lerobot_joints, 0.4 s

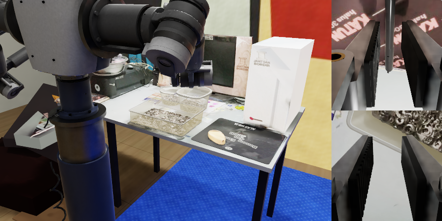R joints -43 109 69 -82 15 120 101, 478 16 170, 8 23 -97, -89 -41 -17, 20. L joints 68 55 -88 -94 116 -103 62, 370 441 54, 12 -45 -88, 97 26 0, 15. Camera -541 -698 539, 78 50 -39, 54 -84 0
{"right_j1.pos": -42.9, "right_j2.pos": 109.0, "right_j3.pos": 68.8, "right_j4.pos": -82.1, "right_j5.pos": 14.7, "right_j6.pos": 120.3, "right_j7.pos": 101.4, "right_grip.pos": 27, "left_j1.pos": 67.5, "left_j2.pos": 54.7, "left_j3.pos": -87.9, "left_j4.pos": -93.5, "left_j5.pos": 116.3, "left_j6.pos": -102.7, "left_j7.pos": 62.0, "left_grip.pos": 20}

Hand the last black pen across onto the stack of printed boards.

{"right_j1.pos": -42.9, "right_j2.pos": 109.0, "right_j3.pos": 68.8, "right_j4.pos": -82.1, "right_j5.pos": 14.7, "right_j6.pos": 120.3, "right_j7.pos": 101.4, "right_grip.pos": 29, "left_j1.pos": 64.8, "left_j2.pos": 53.4, "left_j3.pos": -88.1, "left_j4.pos": -94.5, "left_j5.pos": 114.5, "left_j6.pos": -105.4, "left_j7.pos": 60.1, "left_grip.pos": 67}
